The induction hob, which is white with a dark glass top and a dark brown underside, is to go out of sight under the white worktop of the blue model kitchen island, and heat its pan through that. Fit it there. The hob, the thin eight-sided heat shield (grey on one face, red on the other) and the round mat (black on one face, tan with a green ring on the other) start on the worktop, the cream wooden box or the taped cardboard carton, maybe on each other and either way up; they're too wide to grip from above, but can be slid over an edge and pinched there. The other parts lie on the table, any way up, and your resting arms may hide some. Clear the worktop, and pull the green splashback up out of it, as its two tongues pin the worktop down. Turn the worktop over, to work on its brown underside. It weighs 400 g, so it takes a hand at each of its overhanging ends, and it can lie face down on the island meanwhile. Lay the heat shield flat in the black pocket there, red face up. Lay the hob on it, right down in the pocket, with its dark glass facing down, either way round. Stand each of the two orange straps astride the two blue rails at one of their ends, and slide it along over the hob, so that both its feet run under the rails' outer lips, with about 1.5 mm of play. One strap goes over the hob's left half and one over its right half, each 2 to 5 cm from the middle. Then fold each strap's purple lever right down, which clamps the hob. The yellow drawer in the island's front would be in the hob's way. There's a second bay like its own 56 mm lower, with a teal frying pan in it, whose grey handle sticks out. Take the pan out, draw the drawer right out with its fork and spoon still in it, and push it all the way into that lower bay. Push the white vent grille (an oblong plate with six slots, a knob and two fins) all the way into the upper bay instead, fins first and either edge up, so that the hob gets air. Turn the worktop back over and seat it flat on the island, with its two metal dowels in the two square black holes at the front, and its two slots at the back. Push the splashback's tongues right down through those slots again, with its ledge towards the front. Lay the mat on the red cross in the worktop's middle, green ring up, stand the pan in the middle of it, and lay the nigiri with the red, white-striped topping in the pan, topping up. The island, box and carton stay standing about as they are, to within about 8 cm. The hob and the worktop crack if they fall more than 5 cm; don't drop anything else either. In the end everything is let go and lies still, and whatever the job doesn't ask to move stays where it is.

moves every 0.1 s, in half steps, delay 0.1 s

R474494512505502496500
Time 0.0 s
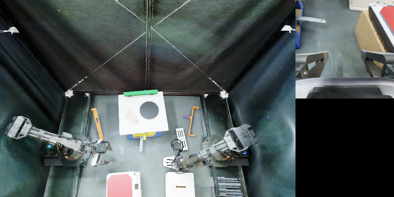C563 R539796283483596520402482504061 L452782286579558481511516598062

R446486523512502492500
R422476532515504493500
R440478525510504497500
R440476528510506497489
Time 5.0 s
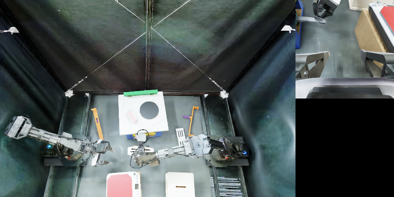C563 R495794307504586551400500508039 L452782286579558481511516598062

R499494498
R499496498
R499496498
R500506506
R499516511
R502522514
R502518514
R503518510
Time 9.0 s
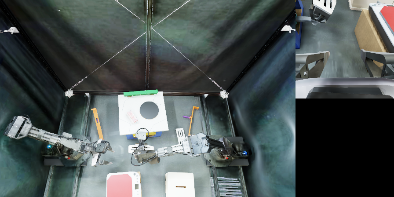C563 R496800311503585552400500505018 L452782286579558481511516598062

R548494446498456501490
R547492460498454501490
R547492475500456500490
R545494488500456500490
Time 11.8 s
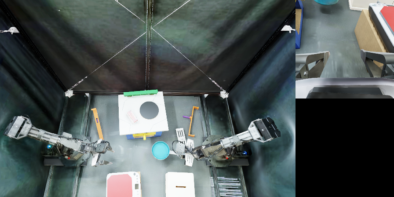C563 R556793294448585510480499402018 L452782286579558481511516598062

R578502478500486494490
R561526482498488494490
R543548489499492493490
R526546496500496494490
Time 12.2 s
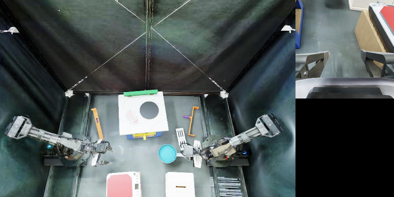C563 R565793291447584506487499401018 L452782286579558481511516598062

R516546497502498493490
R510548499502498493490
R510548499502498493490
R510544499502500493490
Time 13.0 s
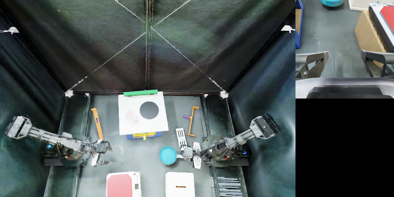C563 R566802291446584505489499401018 L452782286579558481511516598062

R511530504500502494490
R512530505502502493490
R514528504502500493490
R514522504502500493490
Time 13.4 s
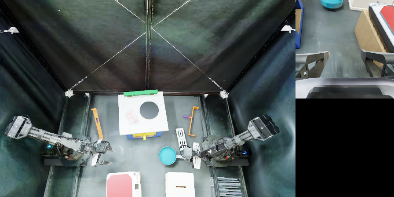C563 R566804291446584504489498401018 L452782286579558481511516598062

R514518504502500493490
R514518504501502492490
R514518504501502492490
R514516504501502492490
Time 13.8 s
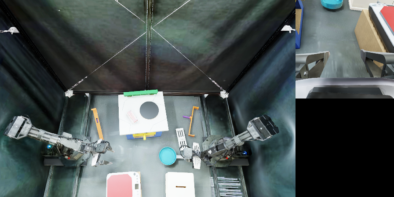C563 R566805290446584504489498401018 L452782286579558481511516598062

R512516505502502493490
R512514505502502493490
R512514505502502493490
R512516505502502493490
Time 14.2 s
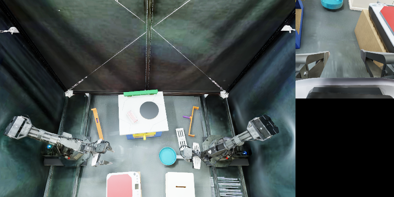C563 R566805290446584504489498401018 L452782286579558481511516598062

R511516504502502493490
R511514504502502493490
R512514505502502493490
R513516502501502492490
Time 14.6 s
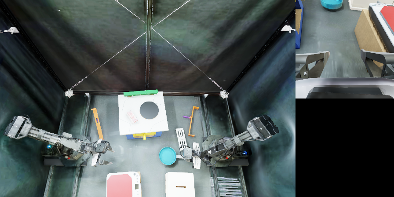C563 R566805291447584505489499401018 L452782286579558481511516598062

R510514502500502494490
R511514504500502494490
R510514502500502494490
R513514502502502493490
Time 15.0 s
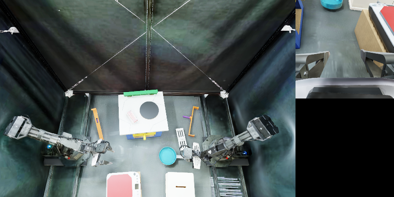C563 R566805291446584505489499401018 L452782286579558481511516598062

R513514502502502493490
R513514502501502492490
R513514502499502493490
R511514504500502494490
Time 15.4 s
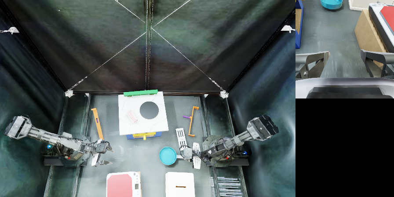C563 R567805291447585505489499401018 L452782286579558481511516598062

R511514504500502494490
R510514505500502494490
R511514504502502493490
R511514504502502493490
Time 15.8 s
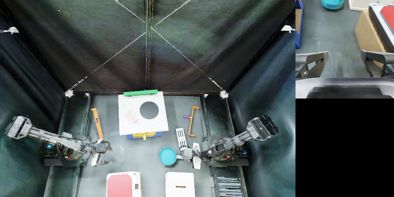C563 R566805290447584504490499401018 L452782286579558481511516598062

R512516505502502493490
R511514504499502493490
R510514502500502494490
R511514504500504494490
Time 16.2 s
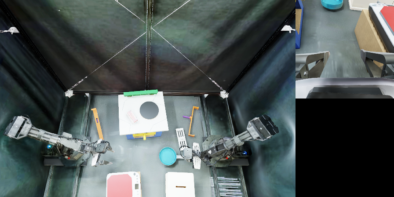C563 R566805290447585504490499401018 L452782286579558481511516598062

R512512505500502494514
R511510504502502493505
R511508504502502493516
R511506504502502493510
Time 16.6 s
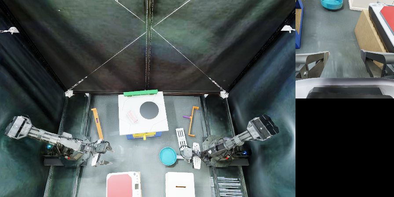C563 R567805291447585505489499401026 L452782286579558481511516598062

R524480500500502494511
R536456498499502496505
R525432502498512494500
R509420508498520494500
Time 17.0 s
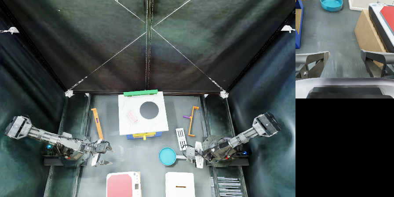C563 R570799292447584506490501401037 L452782286579558481511516598062

R466422524499530496500
R432428537503534497500
R419444543503534497506
R423460539503528497506
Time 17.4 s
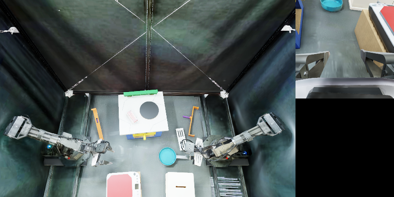C563 R563784296448584515474501403038 L452782286579558481511516598062

R428468533502522499500
R447480521500514497500
R449482523500514497500
R441480527500516497500
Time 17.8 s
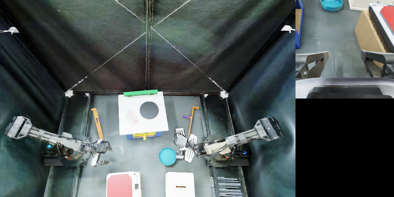C563 R551778302449583522463502407043 L452782286579558481511516598062

R431474533502520499500
R447482524500514497500
R446482526500514497507
R438480526499516498507
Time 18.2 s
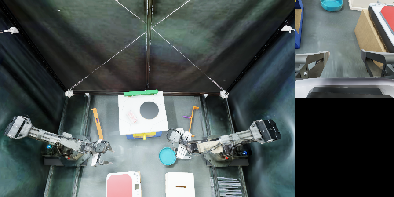C563 R542773306451583528455503411044 L452782286579558481511516598062

R428476533500520500505
R448484526500514500500
R447484527500514500500
R437480531498518501500
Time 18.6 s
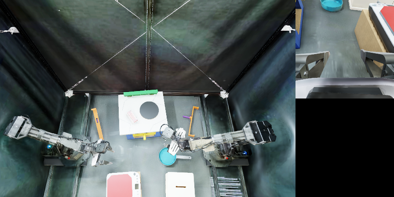C563 R532769311454582532448504415049 L452782286579558481511516598062

R429476537498520501500
R445484528498516501500
R447486530497516500507
R438482532498516501507
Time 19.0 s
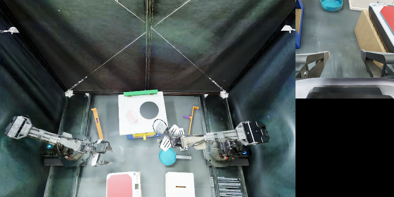C563 R522764316456582536440503420050 L452782286579558481511517598062

R429478540498520501500
R447486530498514501500
R445486531498514501500
R436484536497518503500
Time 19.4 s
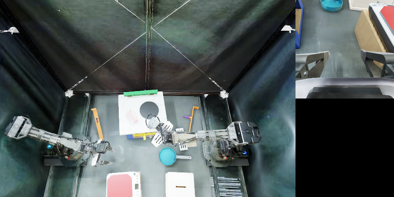C563 R512760321458581540434503425055 L452782286579558481511517598062

R429482543498520504500
R448488531497516503500
R446490533498516501500
R438486538498518504500
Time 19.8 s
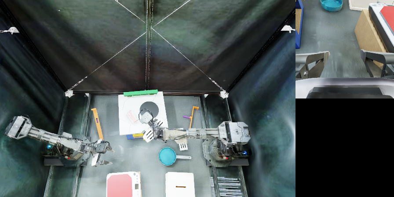C563 R502757327461581544428503431055 L452782286579558481511517598062

R428486546498520504500
R446492536498514504500
R455500533498514504500
R458506534498514504500
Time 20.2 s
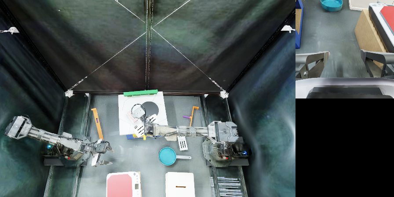C563 R492755333464581547422502438055 L452782286579558481511517598062

R459508532500512503500
R465506530500510503500
R470504526498510504500
R479508521498508504500
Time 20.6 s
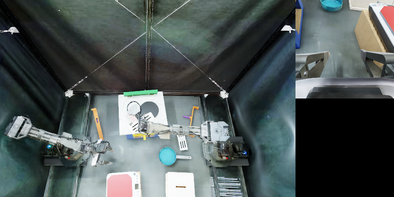C563 R486757337466580549419501442055 L452782286579558481511517598062

R486510517
R489512515
R488510513
R490510513
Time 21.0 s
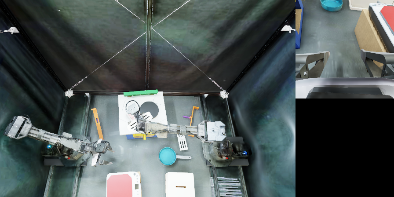C563 R484759339467580550418501443055 L452782286579558481511517598062

R490508513
R490508513
R491506511
R492502509
